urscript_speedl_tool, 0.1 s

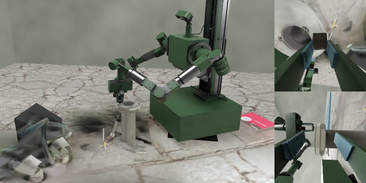R -129 737 1858, 1 0 -100, -1 100 0, 64. L -117 684 1705, -7 98 19, -94 0 -34, 29. Camera 1008, 0 34 94, 100 0 0

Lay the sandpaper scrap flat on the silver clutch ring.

speedl(in_tool([0.000, 0.000, 0.000, 0.00, 0.00, 0.00]), a=5) # right
rq_move(64) # right
speedl(in_tool([-0.018, 0.002, 0.049, -0.02, -0.03, -0.03]), a=5) # left
rq_move(190) # left
